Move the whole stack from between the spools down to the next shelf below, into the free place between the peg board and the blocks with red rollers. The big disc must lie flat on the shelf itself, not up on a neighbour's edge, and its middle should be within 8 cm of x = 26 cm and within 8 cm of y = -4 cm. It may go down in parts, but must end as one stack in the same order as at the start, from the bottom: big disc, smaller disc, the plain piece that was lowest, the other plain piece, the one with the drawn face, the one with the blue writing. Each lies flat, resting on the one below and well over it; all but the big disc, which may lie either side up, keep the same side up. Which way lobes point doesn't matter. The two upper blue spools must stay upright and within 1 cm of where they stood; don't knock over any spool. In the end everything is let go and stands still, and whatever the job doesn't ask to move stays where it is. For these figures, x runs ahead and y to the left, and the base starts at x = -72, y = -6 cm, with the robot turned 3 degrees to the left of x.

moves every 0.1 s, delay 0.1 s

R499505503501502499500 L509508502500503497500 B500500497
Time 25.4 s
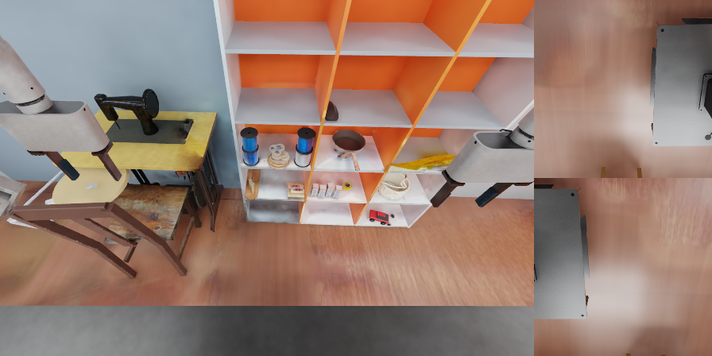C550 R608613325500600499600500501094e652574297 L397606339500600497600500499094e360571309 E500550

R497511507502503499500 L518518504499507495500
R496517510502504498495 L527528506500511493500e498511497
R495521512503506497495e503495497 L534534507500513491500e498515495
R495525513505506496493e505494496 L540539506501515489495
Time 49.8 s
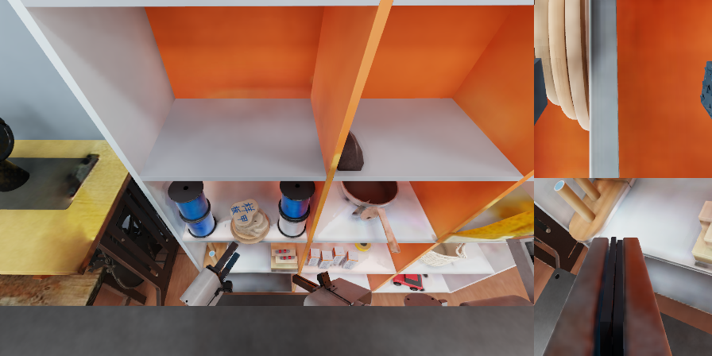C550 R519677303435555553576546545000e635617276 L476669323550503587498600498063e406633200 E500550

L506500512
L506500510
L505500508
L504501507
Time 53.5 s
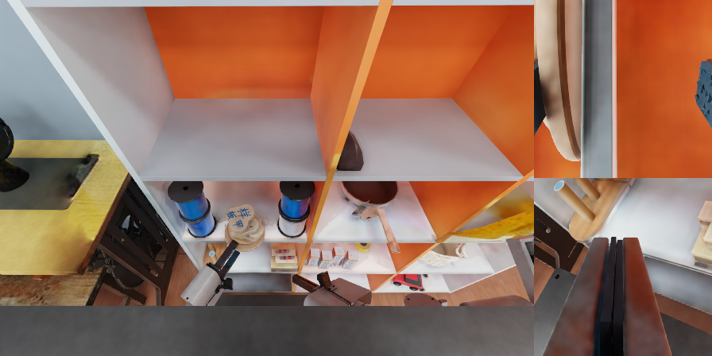C550 R519677303435555553576546545000e635617276 L475668323549502587500600498049e403634202 E500550

L501489502502500499474
L502490502501500500480
L501492501500500500476
L500495500500500500483
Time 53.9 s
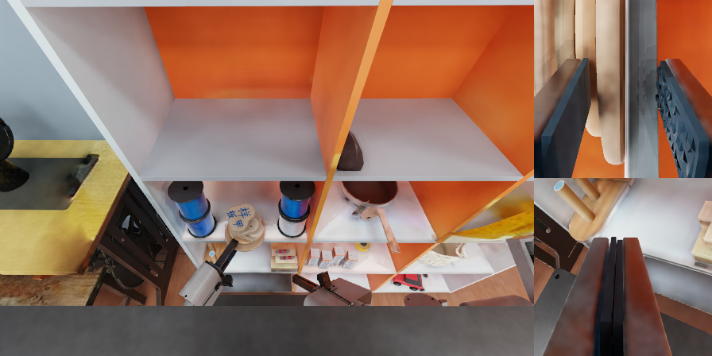C550 R519677303435555553576546545000e635617276 L475664324549500587500600500017e403634201 E500550

L500498500500500500483
L501500500500500500488
L500501500500500500492
L500501500500500500492e496502502
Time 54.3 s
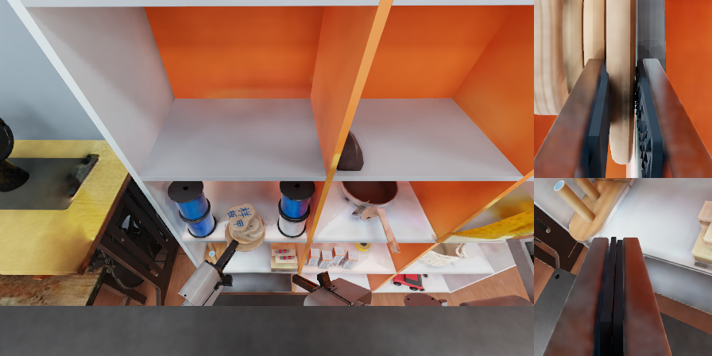C550 R519677303435555553576546545000e635617276 L476663324549500587500600500009e403634200 E500550

L500500500500500500492
hold
hold
hold
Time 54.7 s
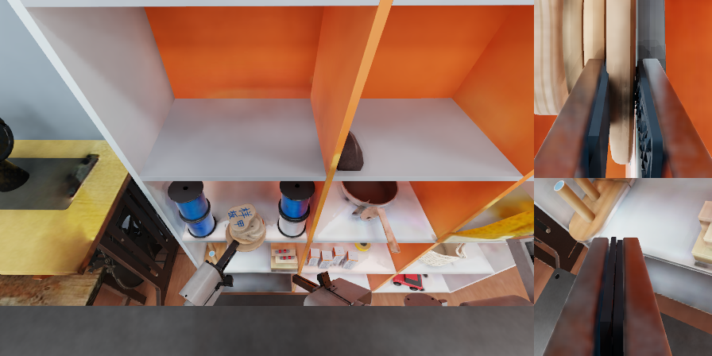C550 R519677303435555553576546545000e635617276 L476663323549500587500600499009e403634200 E500550

hold
L500498500
L500496500
L500496498
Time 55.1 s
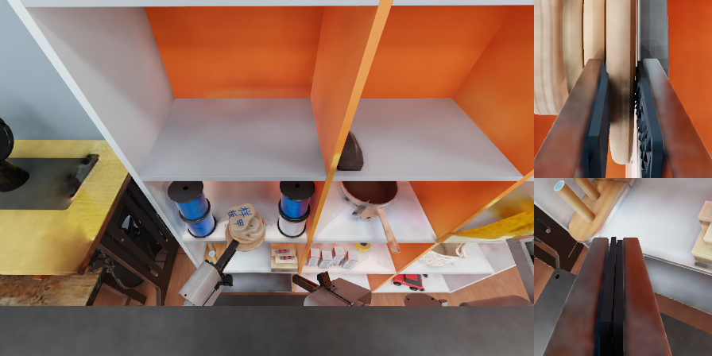C550 R519677303435555553576546545000e635617277 L476662324549500587500600499009e403634200 E500550

L500496495
Re497498507 L501496490
Re496497509 L501497487
L500499484
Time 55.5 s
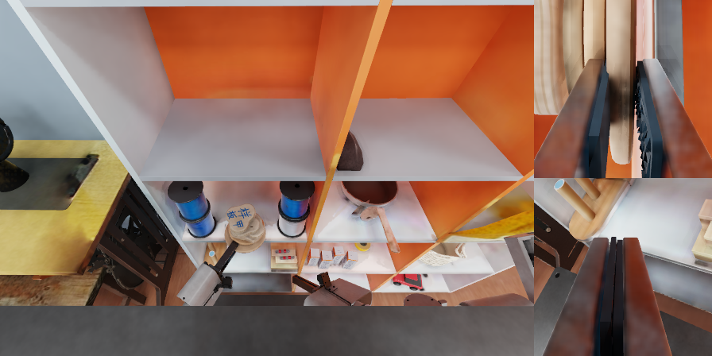C550 R519677302435555553576546546000e635617278 L476661320549500587500600499009e402632197 E500550

L500501481
L500501479
L499500478
Re496497509 L499501477
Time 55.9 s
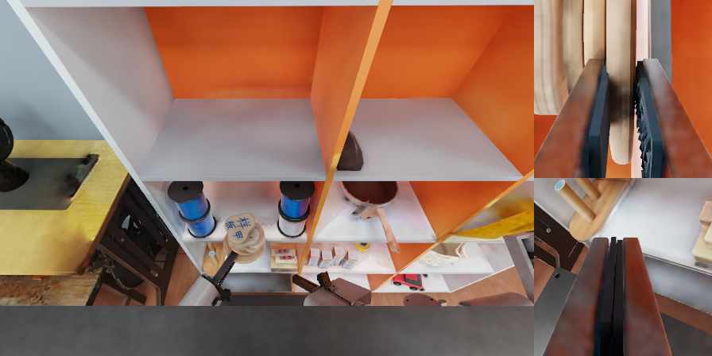C550 R519677302435555553576546546000e634617279 L476660311549500587500600499009e401629191 E500550

Re495497510 L499501476
L499501478
L499501480
L499504483
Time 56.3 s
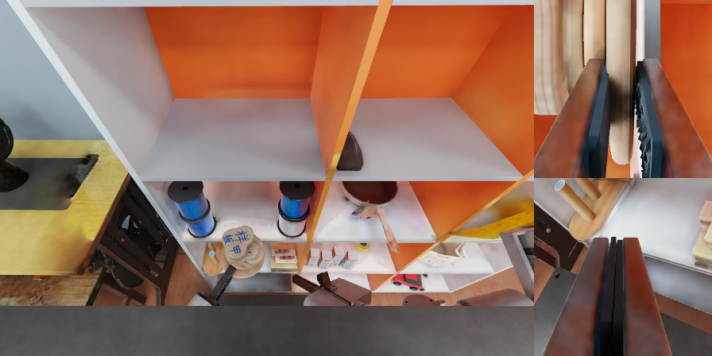C550 R519677302435555553576546546000e634616280 L475661302549500587500600500009e399626186 E500550

L498507485
L498510489
Re495497509 L498513494
Re494496510 L498517497
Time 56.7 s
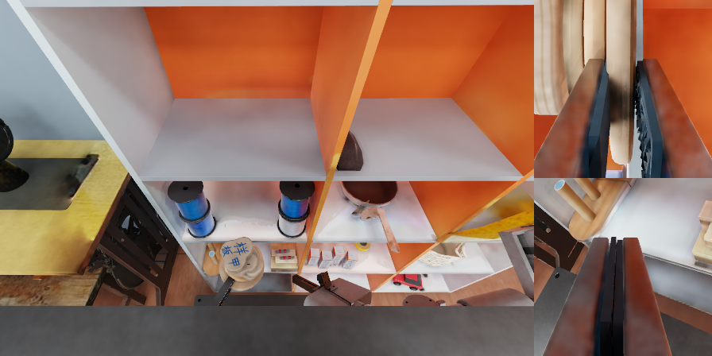C550 R519678302435555553576546545000e633615281 L475665296549501587500600499009e398625185 E500550

L498518500
L498521501
L498523501
L498526500
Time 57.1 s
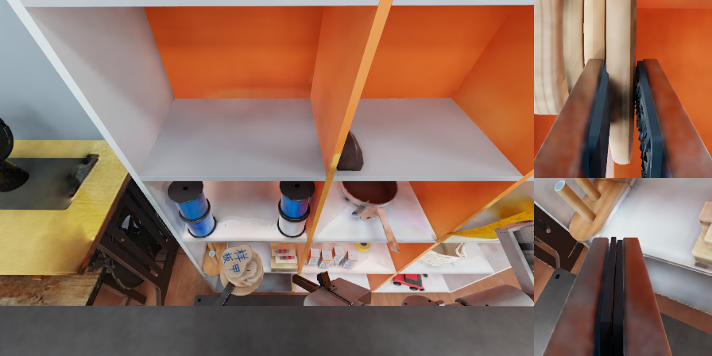C550 R519677302435555553576546546000e632614283 L474674296549501587500600499009e397628190 E500550

Re495497509 L498527500
Re494496509 L498527502
L498527502
R500501501 L498527502
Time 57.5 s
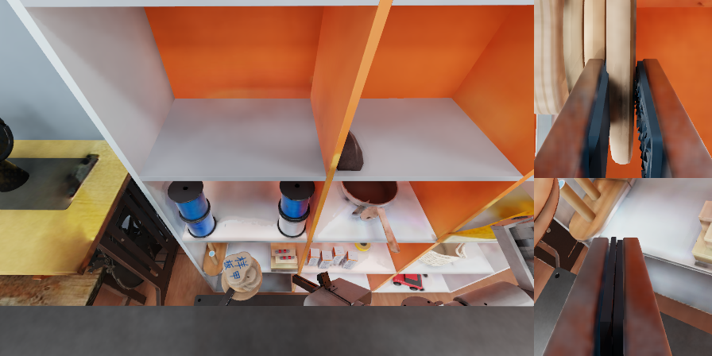C550 R519677302435555553576546546000e631614285 L473687296550501587499600499009e399633199 E500550

R498501501 L498528501
R491500502 L499527502499500501492
R485500503500499500500 L499526505498500502492
R478501505500498500500e476498516 L499525505497500502492
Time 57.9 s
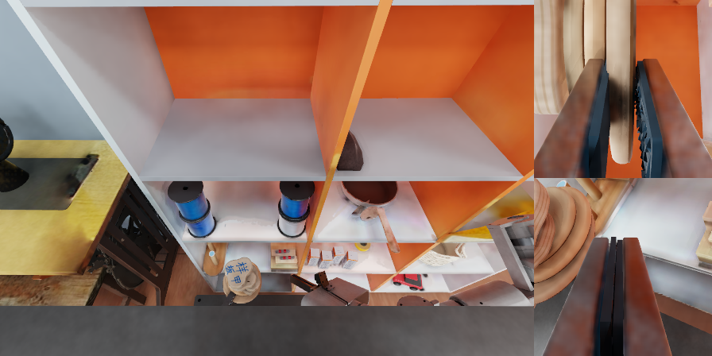C550 R515678303435555553576546546000e627614287 L473699296550504587498600497009e402637208 E500550

R473501507500498500500e471498518 L499524505497500502492
R467499508501497500500 L499521506497500502492
R464499508 L499518507497500502492
R464500509500498500500 L499516505497500502492
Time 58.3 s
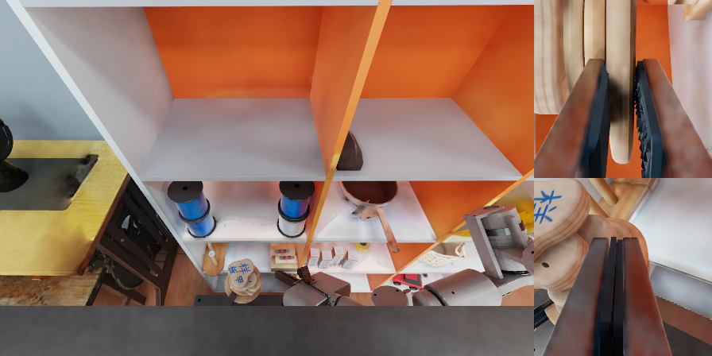C550 R502678307434555551575545548000e616614292 L472708298550509586495600492009e405639215 E500550

R463501509500497500500 L500514504
R465506509500497500500 L500509504498500501492
R466509507500497500500 L499504504e498501502
R471513507 L499503500
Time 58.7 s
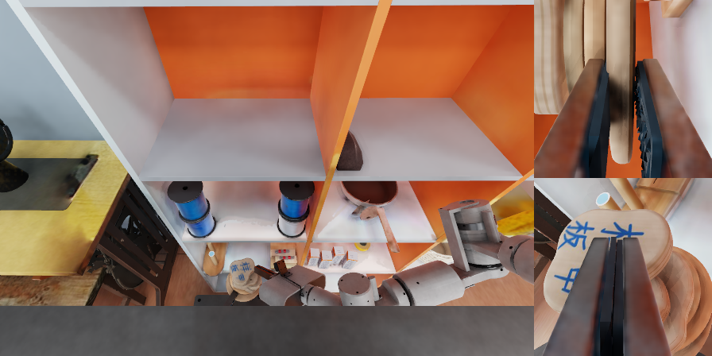C550 R487680311432555548573545551000e604615294 L472711301549512586495599489009e407639218 E500550

R474515506501498500500
R482515503
R489514502
R495512501
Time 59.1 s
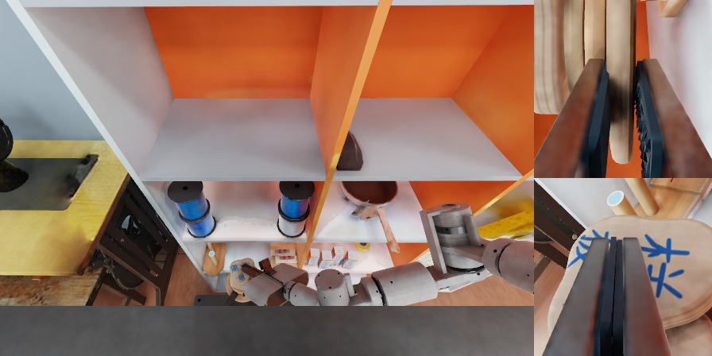C550 R479687313431555547572544553000e596616293 L472712300549513586494599489009e407640218 E500550

R498509500
R499506500
R500503501
hold
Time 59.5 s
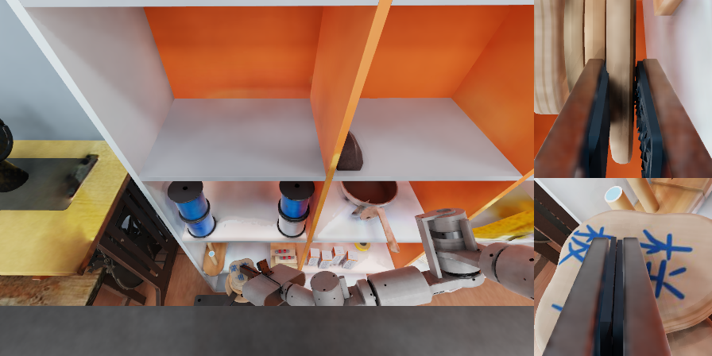C550 R478689313431554548572544554000e595618291 L471713300549514586493599488009e406640218 E500550

hold
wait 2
R501504501 L500503501499500501492
R501507502 L500505501498500501492
R501509503500501500500 L500507500497500502492
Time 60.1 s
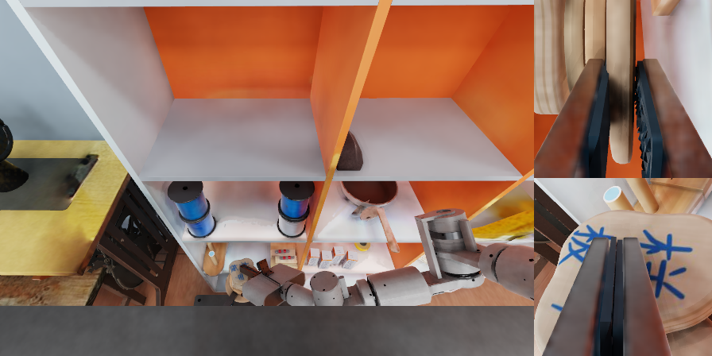C550 R478690314431554548572544554000e595619290 L472714300549515586493599486009e406639218 E500550

R502511503500503500500 L500509500496500502492
R502513505500504500500 L500511503496500502492
R502514508500505500500 L501512505496499502492
R502515513500506500500 L501512510496499502492
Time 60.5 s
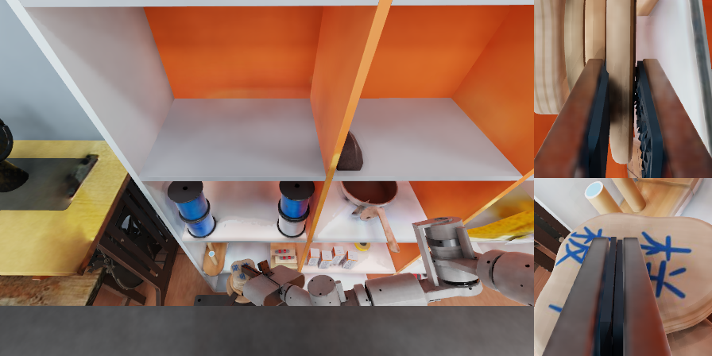C550 R479695316433554552575545549000e593621286 L472718301548522585489598481009e406639217 E500550

R502516517500506500500 L500512514496500503492
R502515520500506500500 L500511518496500503492
R502514522500507500500 L500511520495500502492
R501512524500507500500 L501510521496500502492e497503514
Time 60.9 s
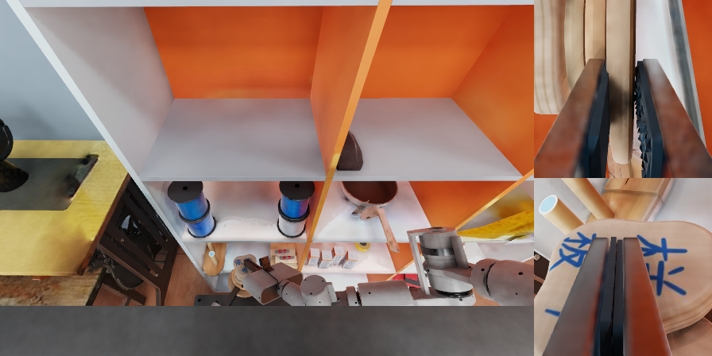C550 R480702325439554558579545541000e589624282 L472723308547530583485595474009e407640220 E500550

R501511524500507500500 L500509522497500502492e497503516
R500508524500507500500e486504490 L500506523497500501492
R500506523500506500500e487503491 L500505522497500501492
R500504521500505500500 L500504520
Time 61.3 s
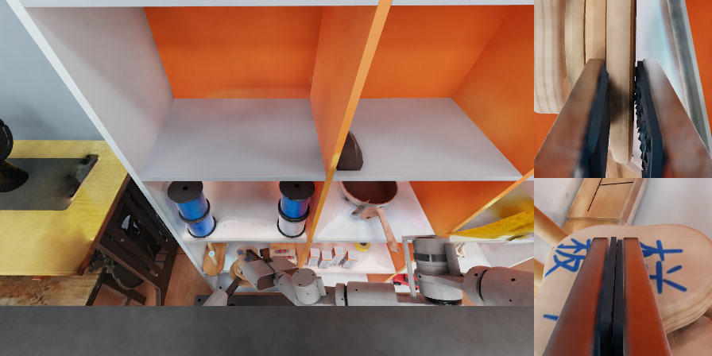C550 R481706335446554564583545533000e583625279 L472726317547535581483594470009e407641226 E500550

R498502519500504500500 L500503518499500501492
R498502514 L500504515
R498503511501502501500 L500505512
R498503507e493502494 L500504507
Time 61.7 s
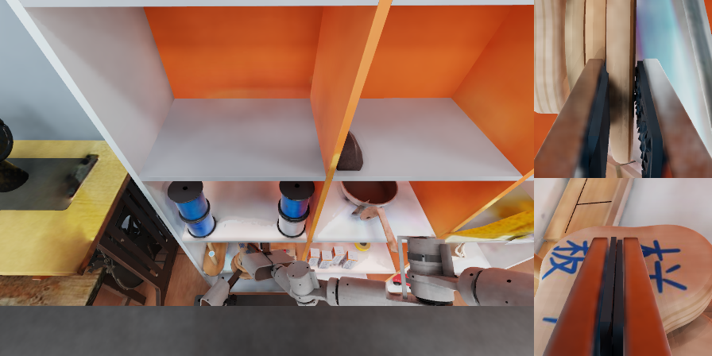C550 R482708342449554567585545529000e579625278 L472728323547536581481593469009e408641231 E500550

R498501503 L500502503
R498500501 L500502501
R498499501
R498499501
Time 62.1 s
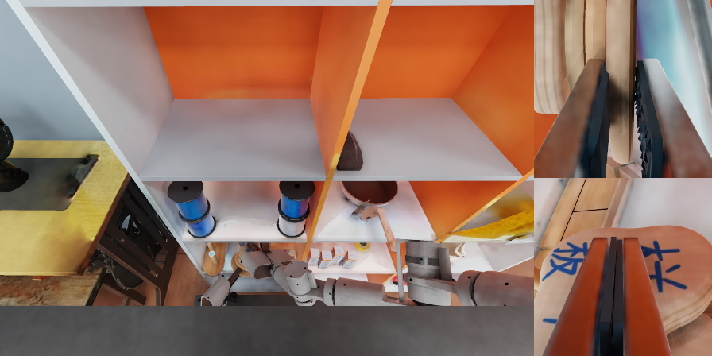C550 R481708342449554567585544529000e577625277 L472728324546536581482593469009e409641234 E500550

R498499500
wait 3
R499499501
R499499501 L500501500499499499509
R498499500 L500502500
R497499498 L499503500499500500514
R496500497 L499505499498500501500
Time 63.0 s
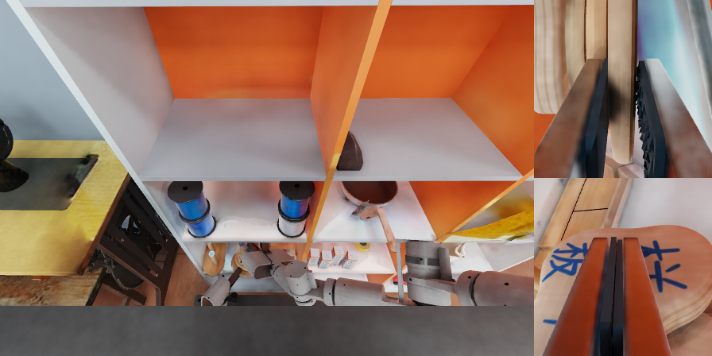C550 R481708342449554567585545529000e577625276 L472728325546536581482593469018e409641234 E500550

R496501496 L499507498498500501496
R496501496 L499508498497500501490
R496502496 L499509498496500502500
R495503495 L498510498496500502500
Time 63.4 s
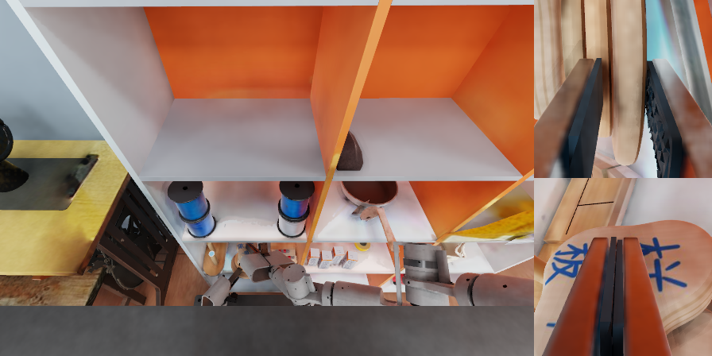C550 R480709340449553567585544529000e576626274 L472731324546540580480592466016e409641234 E500550

R495503494e497505490 L498512498496499501500e499501506
R495502494e498505490 L499512498497499501500e499501507
R496499494 L499511498497500502505
R496495495 L499510498496500502505
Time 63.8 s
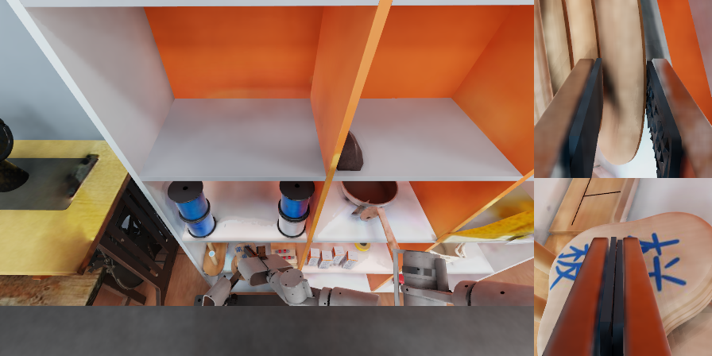C550 R478710337449554567585545529000e575627271 L471735323544544578478590462018e409641236 E500550

R497493497 L499509499497500501506
R497491498 L499509498497500501500
R498492500 L499506499
R497493501 L500505498
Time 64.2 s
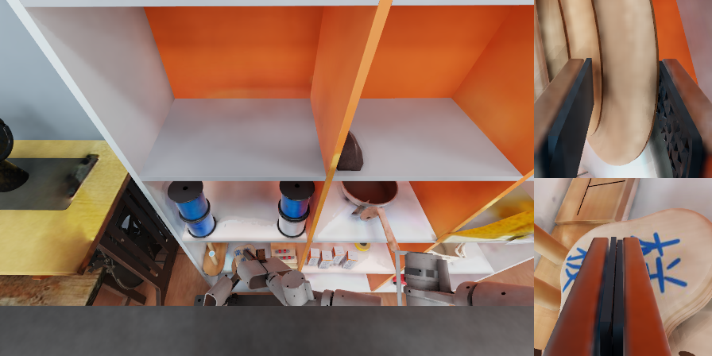C550 R478709335449555566585545528000e576628271 L472737324544547577476588460024e410641236 E500550

R498496501 L499504498
R499498501e501502497 L499503499
R499498502e501502497 L499503498
R498498501 L499502499
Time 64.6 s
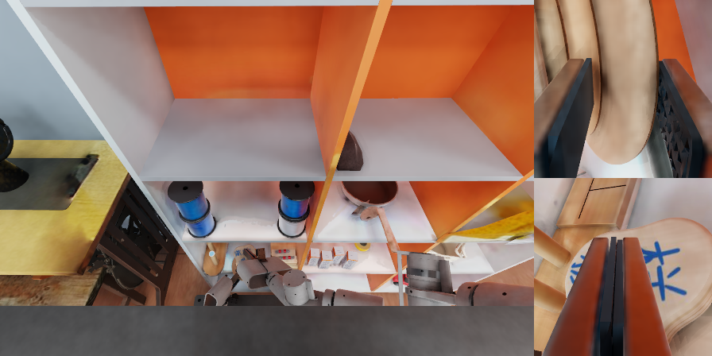C550 R478708335449555566585545528000e577628271 L472737324544547577476588459024e411641237 E500550

R498498501 L500502499
hold
hold
hold
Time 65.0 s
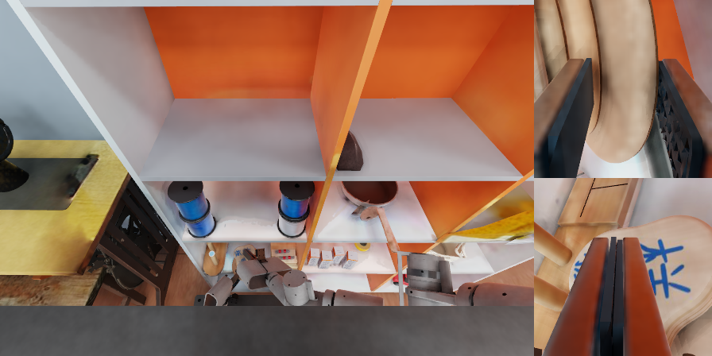C550 R478708335449555566585545529000e577628271 L472738324544547577476588459024e411641237 E500550

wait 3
R502498499 L499501499500500500508
R504496497 L499502498500500500508
R507497493500499500500 L499503498500500500510
R510499490 L499502497500500500507
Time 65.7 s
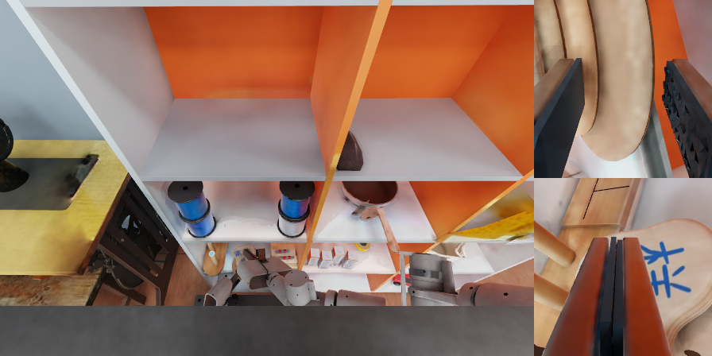C550 R479706333448554566584546529000e581629271 L471738323543547577476588459036e410641237 E500550

R513501488499497499500 L497500495500500500505
R514501486499496500500 L495500493
R517502486500496500500e527505498 L493499488
R517501485500495500500 L491496485
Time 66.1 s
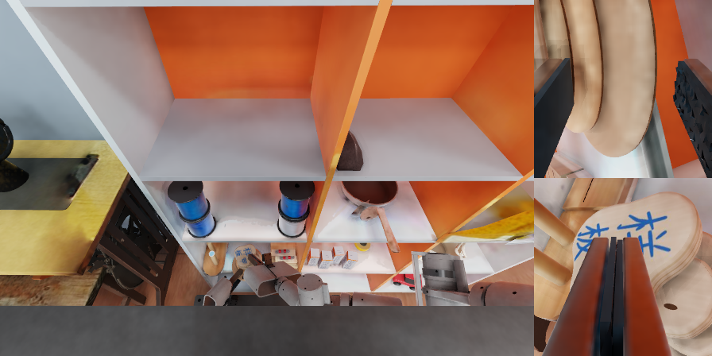C550 R485706328445554563583545533000e590630272 L471737321544546577478589459041e408641233 E500550

R517502485500494500500 L490493482500500500505
R515501485500494500500 L489493480500500500505e482499474
R513501488500495499500 L489493480e483498477
R511501490500496500500 L490492483
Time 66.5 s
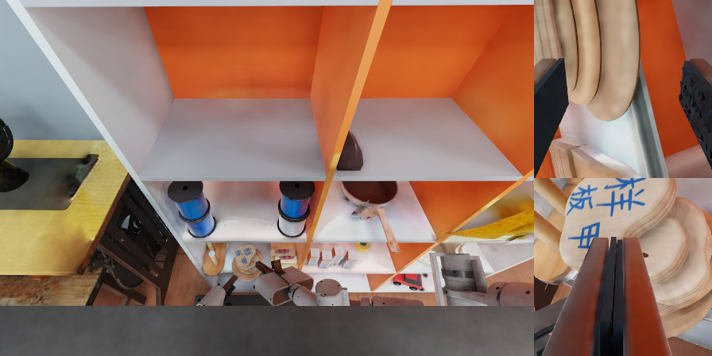C550 R491706321440555558580545540000e600630272 L466733314544546577478589460045e403640223 E500550

R508501492500497500500 L493495487
R506501495 L495497491
R503501498 L497499495
L499501498
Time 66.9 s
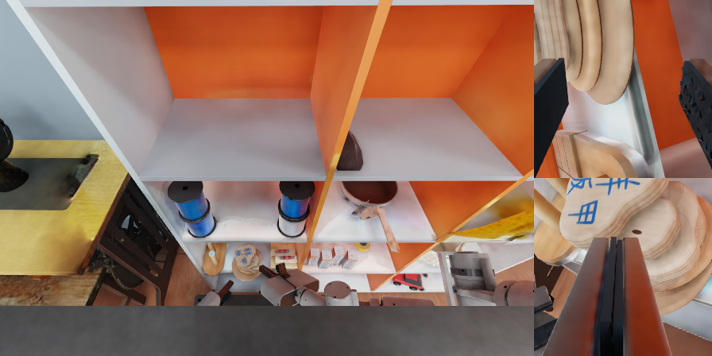C550 R493706319438555556579545542000e604630273 L464731309544546577478589459045e400639217 E500550

hold
hold
hold
hold
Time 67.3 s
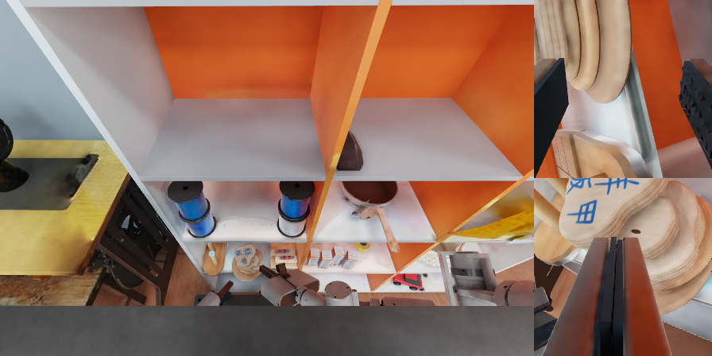C550 R493706319438555556579545542000e604630272 L464731309544546577478589459045e400639217 E500550

hold
hold
hold
hold
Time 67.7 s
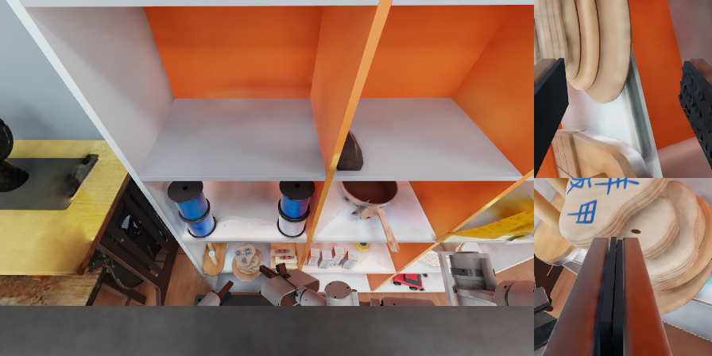C550 R493706319438555556579545542000e604630272 L464731309544546577478589459045e400639217 E500550

hold
hold
hold
hold
